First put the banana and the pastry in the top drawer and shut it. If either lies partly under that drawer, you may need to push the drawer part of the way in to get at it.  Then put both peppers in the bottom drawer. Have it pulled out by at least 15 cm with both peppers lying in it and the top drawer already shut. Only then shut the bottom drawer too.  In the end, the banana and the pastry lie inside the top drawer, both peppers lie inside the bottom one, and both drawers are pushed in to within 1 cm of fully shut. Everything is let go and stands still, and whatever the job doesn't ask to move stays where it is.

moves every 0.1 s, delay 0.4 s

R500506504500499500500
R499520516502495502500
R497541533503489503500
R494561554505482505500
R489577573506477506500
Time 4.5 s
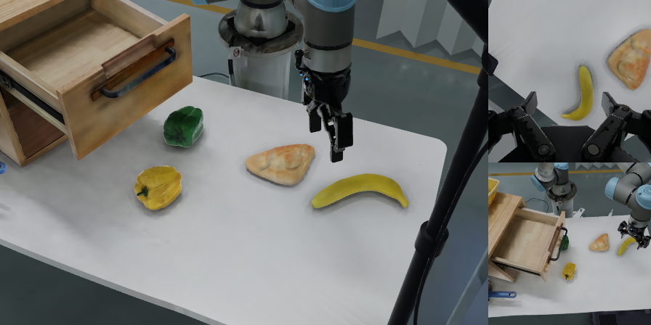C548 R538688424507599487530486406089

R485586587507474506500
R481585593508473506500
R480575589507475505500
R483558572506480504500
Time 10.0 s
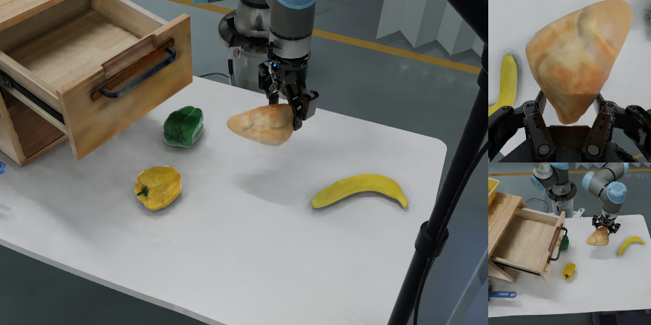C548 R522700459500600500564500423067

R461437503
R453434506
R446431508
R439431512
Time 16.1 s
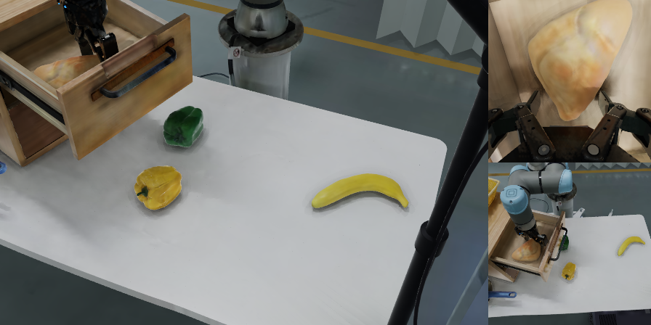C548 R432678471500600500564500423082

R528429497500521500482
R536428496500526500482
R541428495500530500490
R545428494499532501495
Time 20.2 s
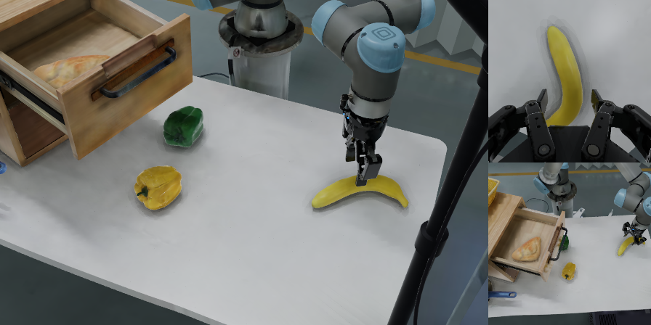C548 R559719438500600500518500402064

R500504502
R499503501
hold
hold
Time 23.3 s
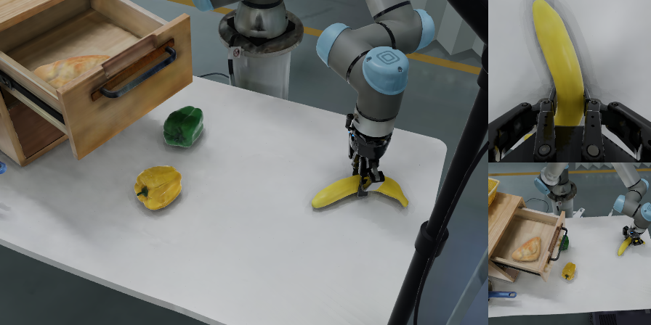C548 R562731439500600500517500402037

hold
R500489501
R500478501
R489461505
R479445507
R463436513
R451432517
R442431522
R453447518
R450447519
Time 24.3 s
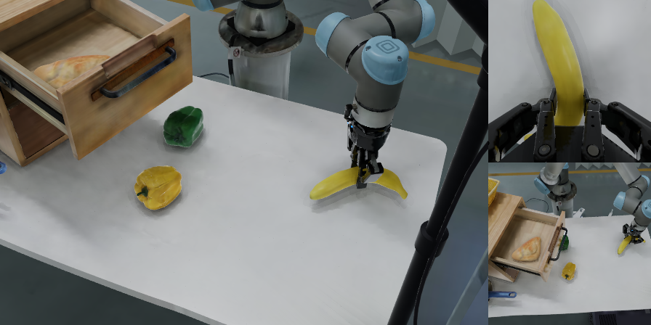C548 R560724440500600501517501402037

R448445520
R442440523
R437435525
R451449520
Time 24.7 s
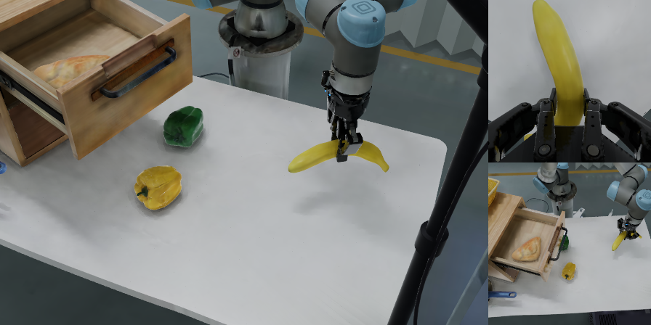C548 R548709445500600500517500402037

R449448520
R447447521
R442441523
R436436524
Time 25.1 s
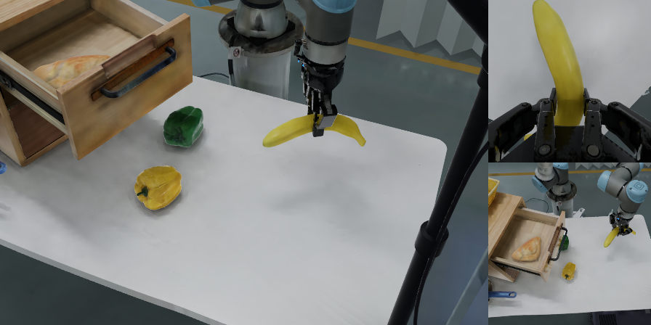C548 R535696450500600500517500402037

R450449519
R448449520
R445448522
R439444525
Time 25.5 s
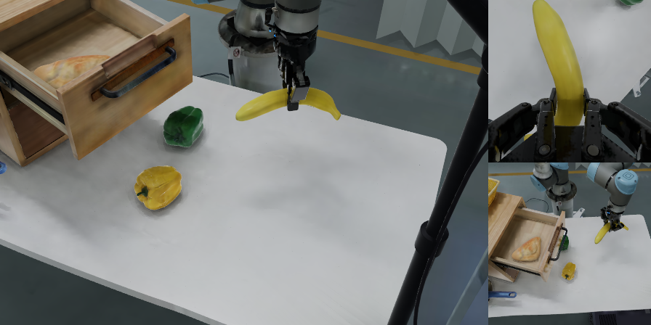C548 R523684455500600501517501402037

R450455520
R447453522
R443452523
R436448526
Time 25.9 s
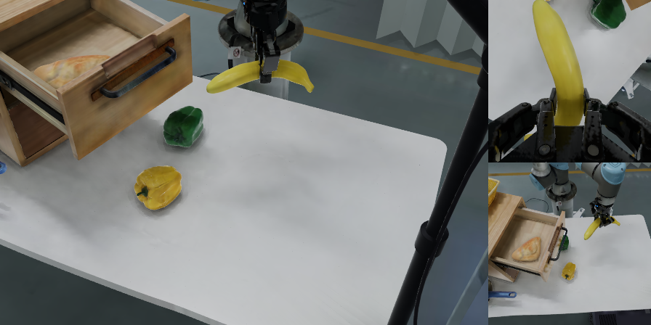C548 R510671461500600501517501402037

R430445529
R445457523
R443456524
R441455525
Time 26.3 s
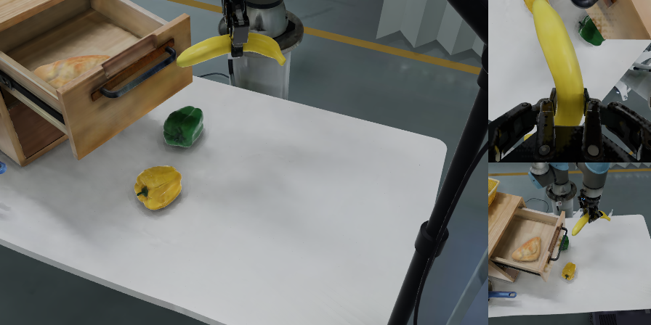C548 R497660466500600501517501402037

R435450527
R429447530
R444457524
R443457525
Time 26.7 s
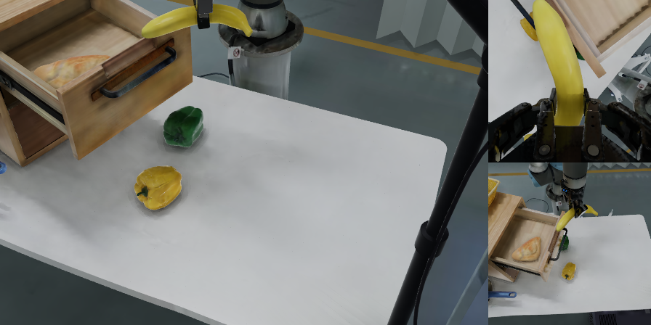C548 R482650472500600501517501402037

R441456525
R434452527
R429448530
R444459524
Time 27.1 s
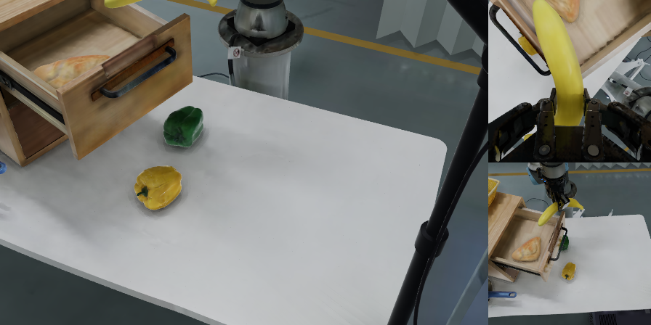C548 R467638479500600500517500402037

R461471517
R478483510
R489491506
R495495503
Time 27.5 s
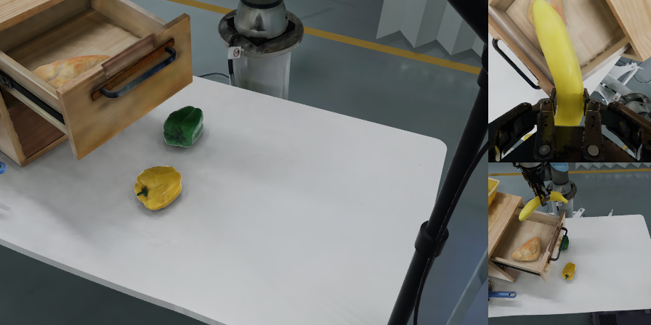C548 R452628485500600500517500402037

hold
R503501499
R504503498
R504503497
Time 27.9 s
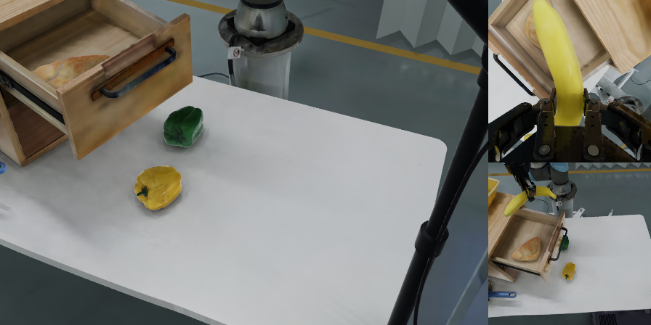C548 R444622489500600500517500402037

R504503498
R503502499
hold
hold
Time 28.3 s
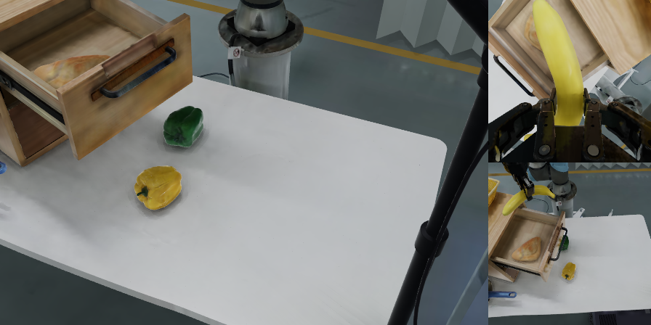C548 R444621489500600500517500402037

hold
hold
R497506499
R493524496
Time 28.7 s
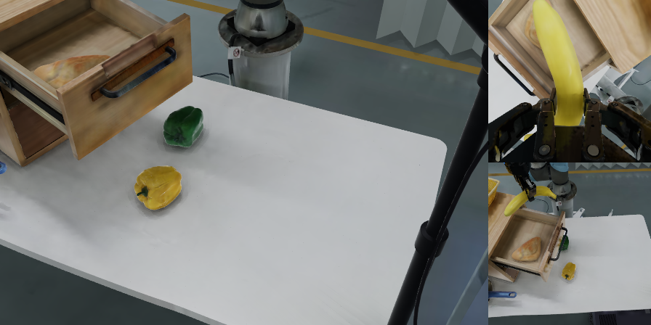C548 R445622489500600500517500402037

R488550492
R483579492
R480603495
R479619501
R482622509
R485612514
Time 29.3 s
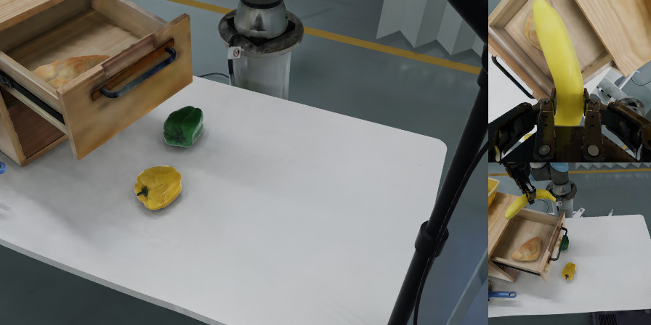C548 R443627488500600500517500402037

R490589516
R494560513
R497535509
R498518505
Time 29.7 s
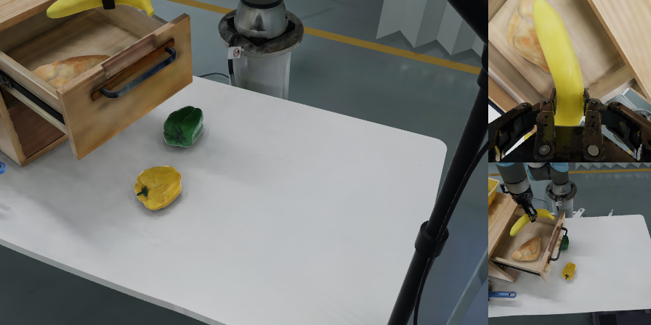C548 R439653487500600500517500402037

R499508502
R499504501
hold
hold
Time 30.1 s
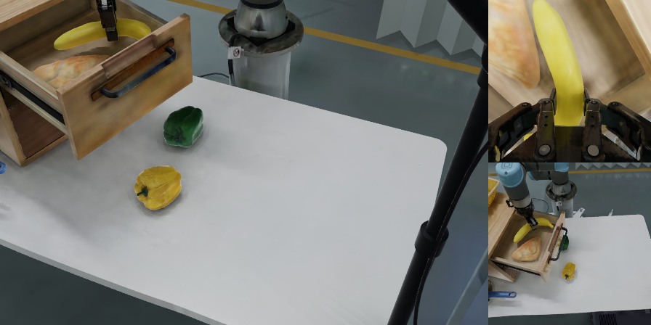C548 R437670490500600500517500402037

hold
hold
hold
R500505500
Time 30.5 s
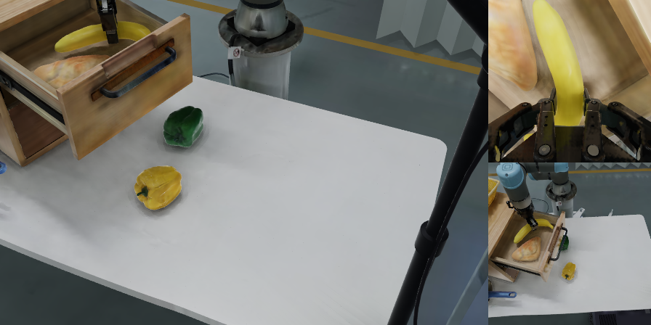C548 R437672491500600500517500402037

R500509500
R500511500
R501511500
R501509500
R501507500
R500505500500501500514
R500503499500501500514
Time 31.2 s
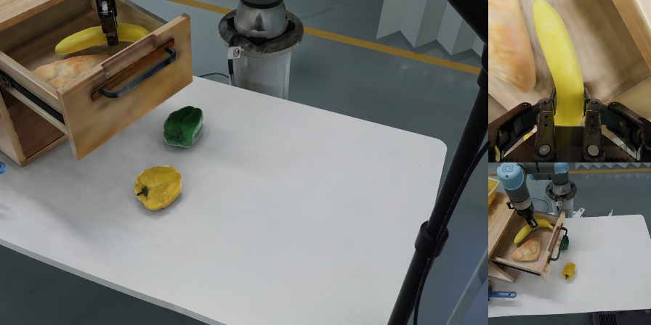C548 R436674491500600500517500402037

R500502499500501500514
R500501499500500500514
R501500500500500500511
R501500500
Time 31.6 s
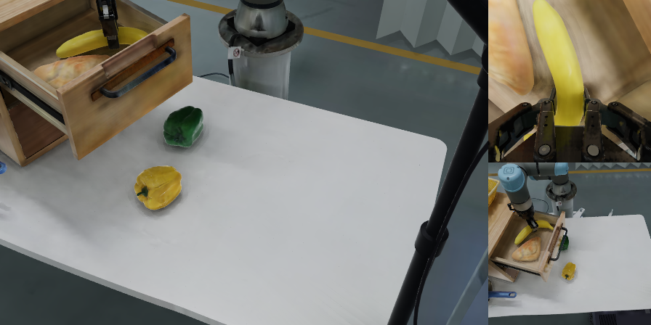C548 R437675491500600500517500402037

R501489500
R501478500
R507465494502497501500
R512455488504494503500
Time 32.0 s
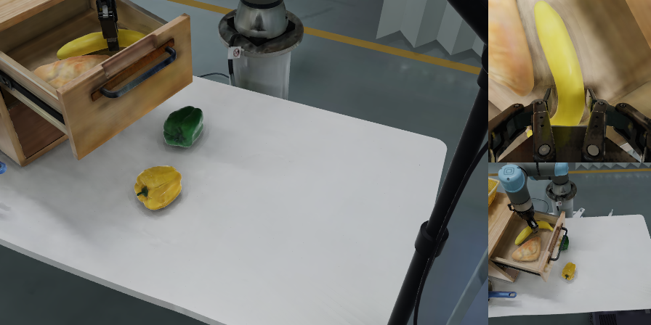C548 R436676491500600500517500401051

R524450477509488505485
R534447468512482507485
R543445460515478509485
R549444455517476510490
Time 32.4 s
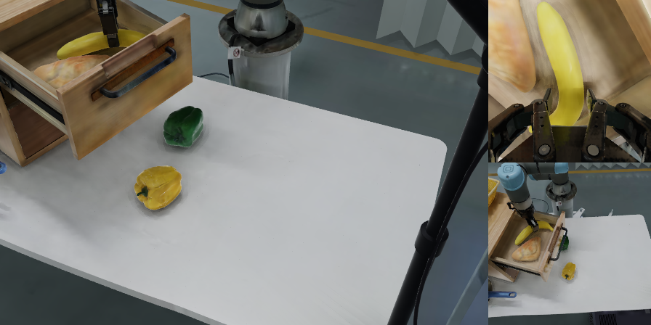C548 R437672490500600501517501402051

R552442451517475510500
R540455462513481508500
R541454460513482508500
R541452458512482508500
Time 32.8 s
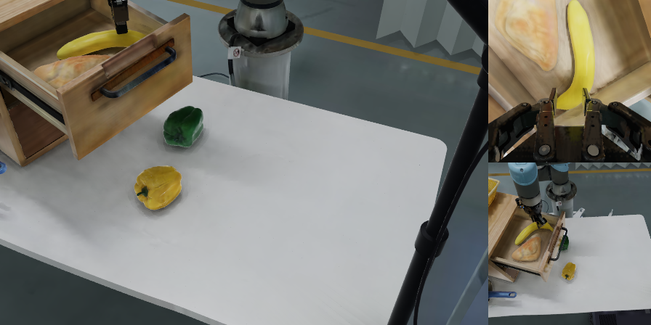C548 R444660483495599510529511405037

R545447452513481508500
R549443448513480508500
R539455459510485506500
R540454458511485506500
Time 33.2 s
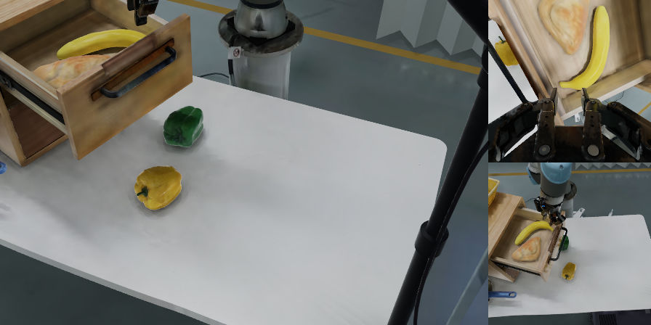C548 R455648473485597520544525414036

R528467471508489504500
R519477480505492503500
R511487488503495502500
R506493494
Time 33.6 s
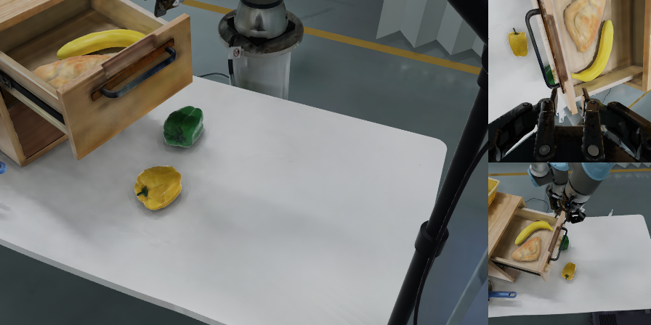C548 R465636461476593527555536425036

R503496497
R501498499
hold
hold
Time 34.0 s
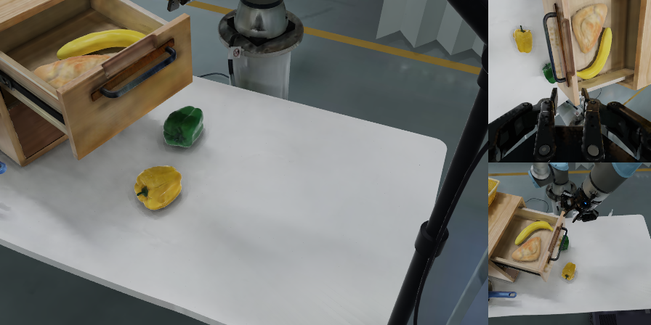C548 R471630455471591530559542431036

hold
R498513494
R494544480502497501500
R489586465504494503500
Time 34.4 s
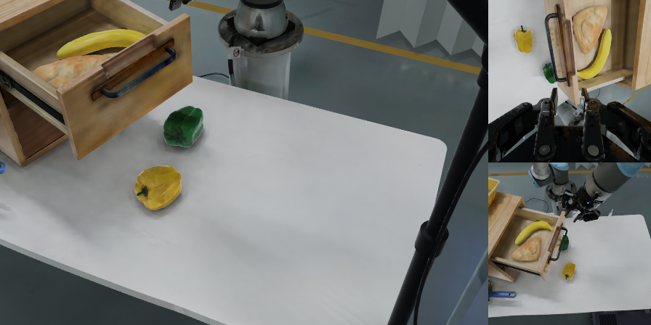C548 R471629455470591530559542432036

R483624458507491504500
R485608465506493503500
R484614472506492503500
R486595482505494502500
R490570489504496502500
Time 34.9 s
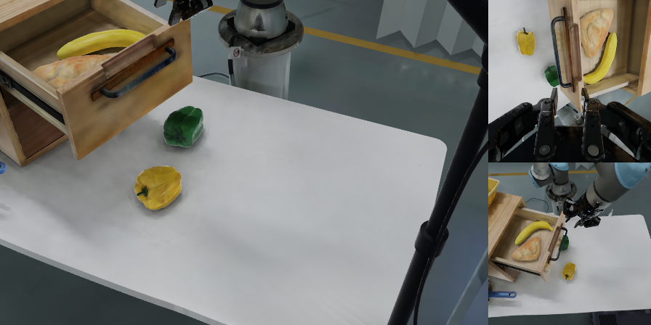C548 R470638450469590531561544434036

R493546494503497501500
R496526498
R498513500
R499507500
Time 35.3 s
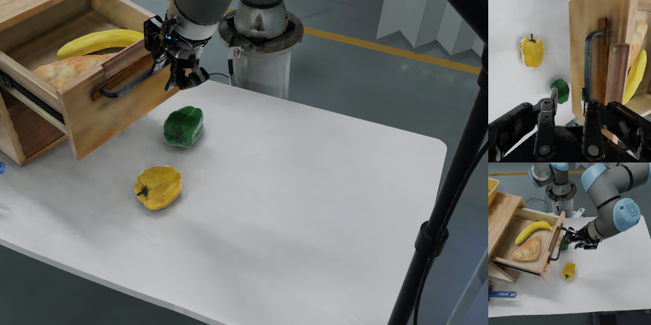C548 R466664443464587533564548440036

R499504501
R499502501
hold
hold
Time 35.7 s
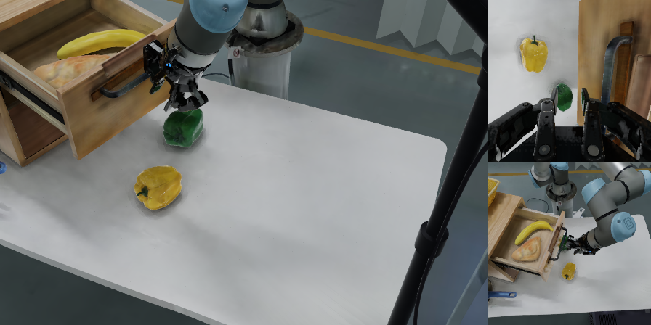C548 R465672441463587534564550442036

hold
hold
hold
R497499503
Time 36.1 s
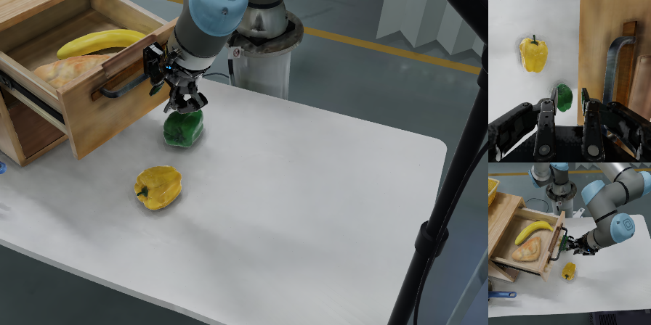C548 R465673442463586534565550442036

R493499507
R489499510
R485498513
R483498514
R482498515
R481498516
R480498517
R480498517
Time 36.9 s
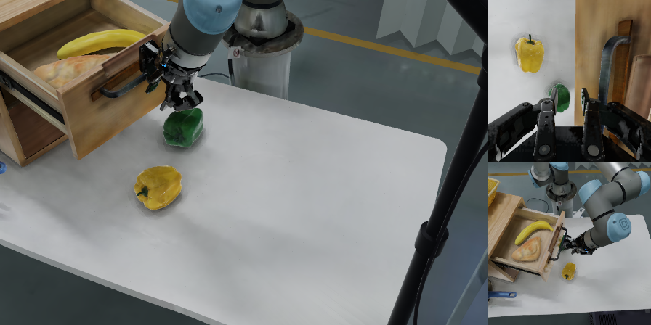C548 R463673444463586534564550442036

R483498514
R484498513
R483498513
R482498514
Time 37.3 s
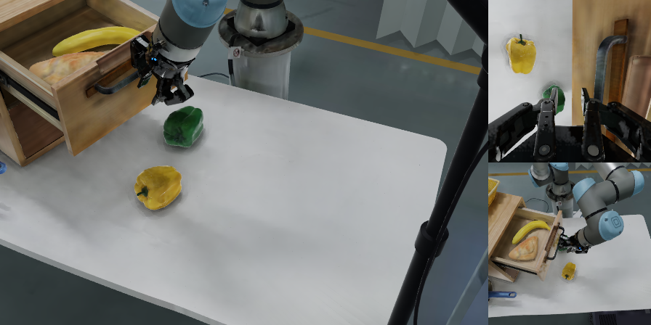C548 R459673447463587534565550442036

R481498515
R480497516
R480497516
R480497517
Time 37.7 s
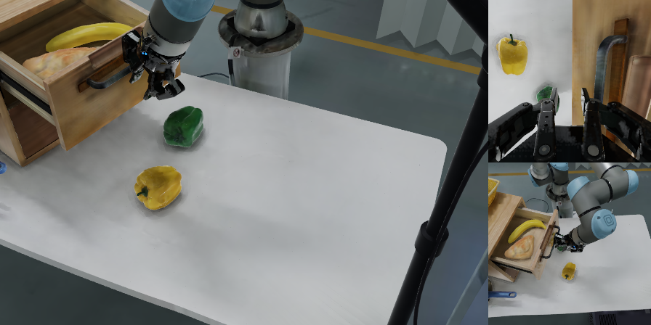C548 R455673451463587534565550442036

R484498514
R484498514
R484498514
R482498515
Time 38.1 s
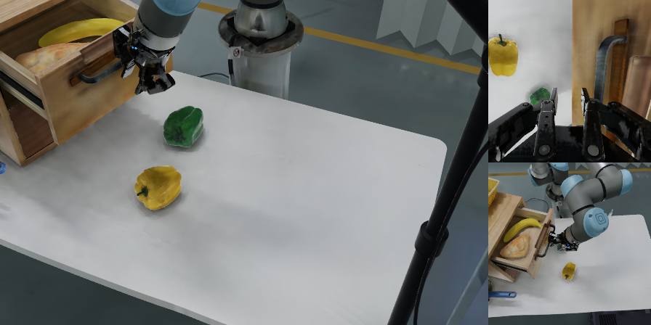C548 R450673454463587534565550442036

R481498515
R480497516
R480498516
R480497516
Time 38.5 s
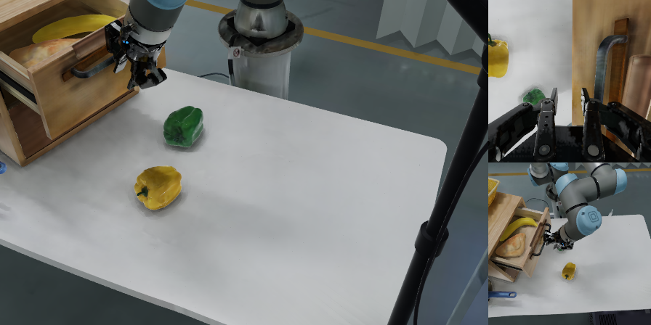C548 R446672458463587534565550442036

R484498513
R484498513
R483498514
R482498515
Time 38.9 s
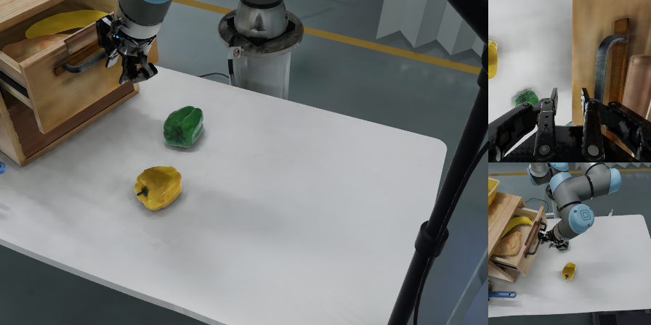C548 R442672462463587534565550442036

R481498516
R481498516
R481498516
R480498516
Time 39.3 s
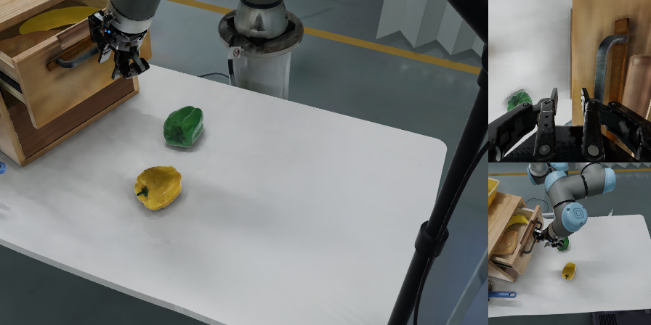C548 R438672465463587534565550442036

R484498513
R484498514
R483498514
R482498515
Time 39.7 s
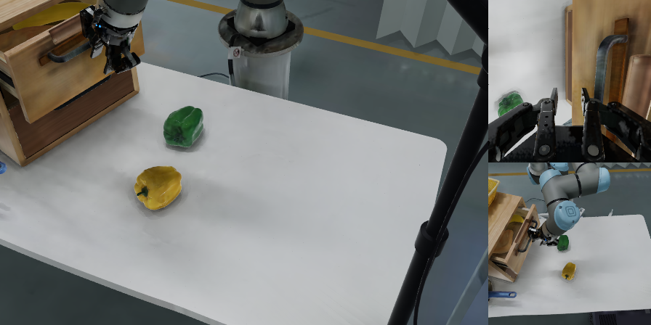C548 R434672469463587534565550442036

R481497516
R481497516
R480497516
R480498516
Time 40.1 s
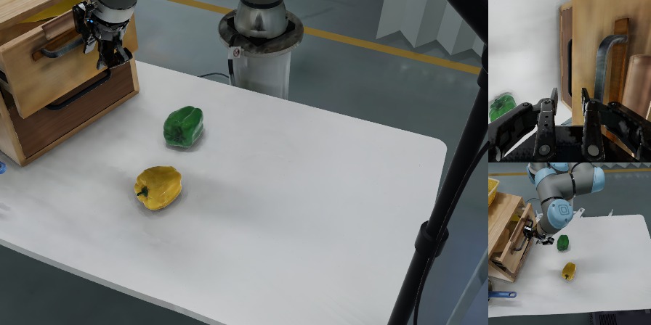C548 R430672472463587534565550442036

R484498513
R485498512
R487498510
R489498509
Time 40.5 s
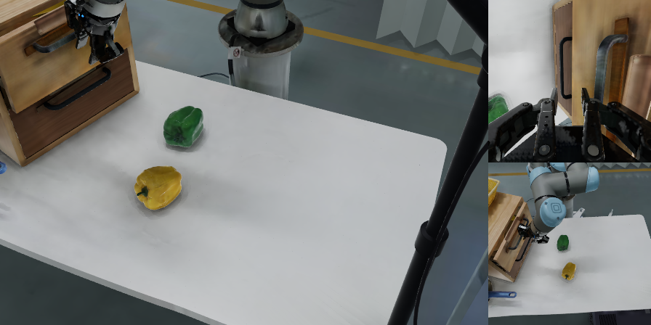C548 R426671476463587534565550442036

R491498507
R494498505
R496498503
R505492496
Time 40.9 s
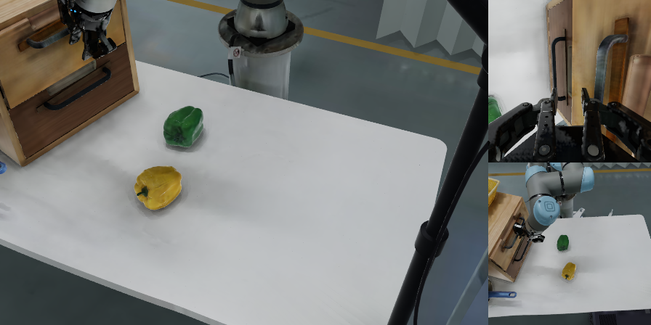C548 R422671479463587534565550442036

R512486490
R519477482497500497540
R524469475494499494540
R521475478494499494540
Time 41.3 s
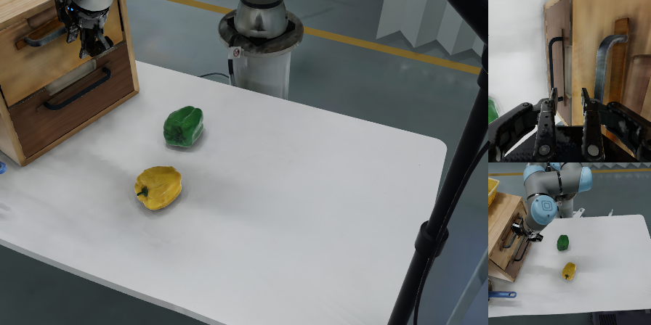C548 R421671480463587534565550442035

R515482484495499495540
R509489490497500497539
R505494495498500498524
R502496497499500499513
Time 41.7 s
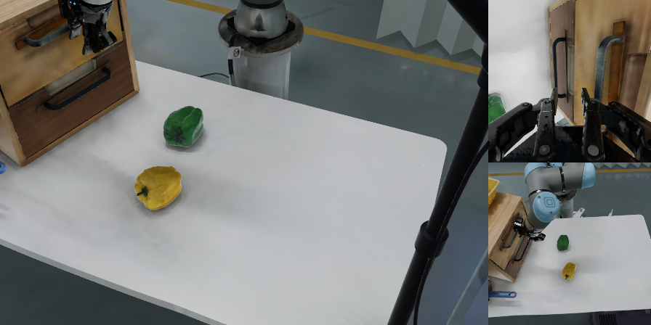C548 R424666477465588532566548442043

R501498498500500500513
R501498499
hold
hold
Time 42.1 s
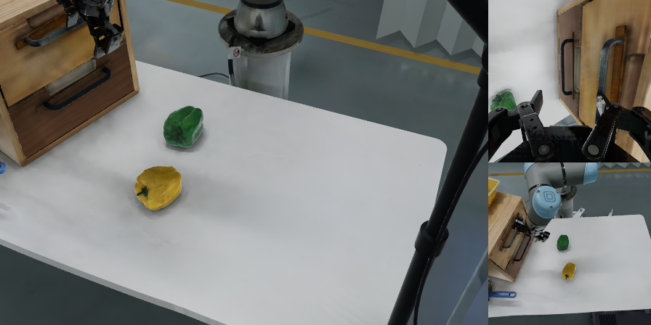C548 R427663474468590529567544440082

hold
R502506499499500499500
R509518497498500498500
R520536494495500495500
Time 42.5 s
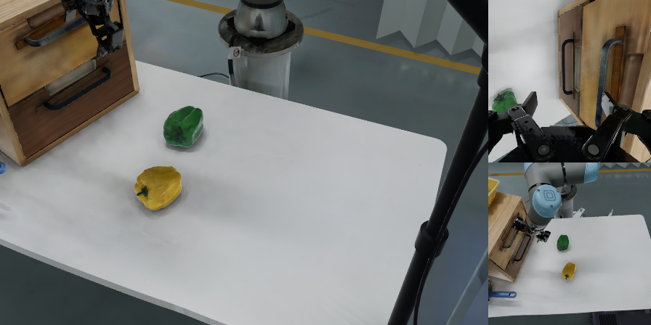C548 R427662473468590529567543440089

R534556493492499492500
R548573493489499488500
R560587495487498486500
R570596500486498483500
R576599507485497482500
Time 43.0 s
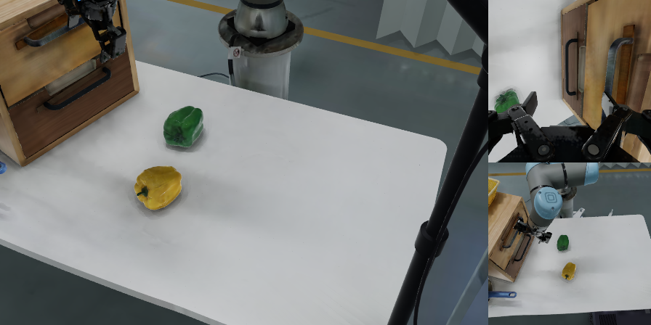C548 R429666472469591528568542440089

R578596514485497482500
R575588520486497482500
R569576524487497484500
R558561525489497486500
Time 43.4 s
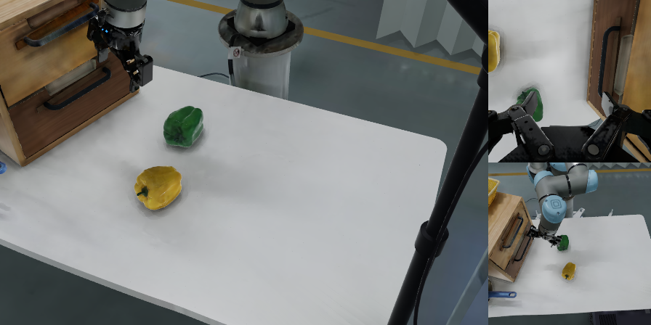C548 R442686470479596518572528437089

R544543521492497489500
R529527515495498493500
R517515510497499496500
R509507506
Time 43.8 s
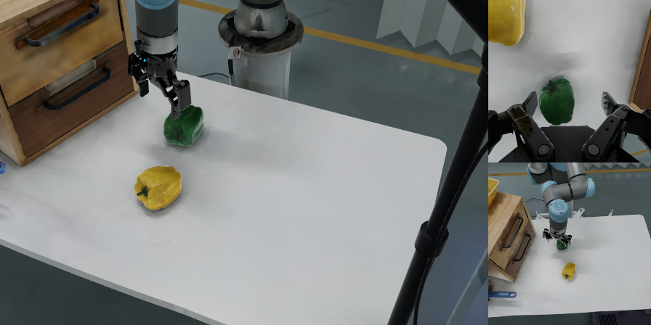C548 R460708474492600506577510437089

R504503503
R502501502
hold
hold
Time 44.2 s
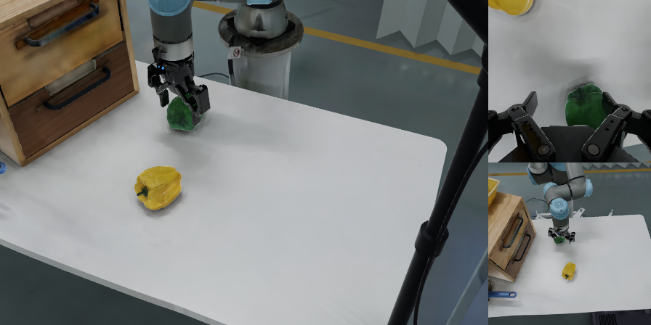C548 R469716477499600501578501438089

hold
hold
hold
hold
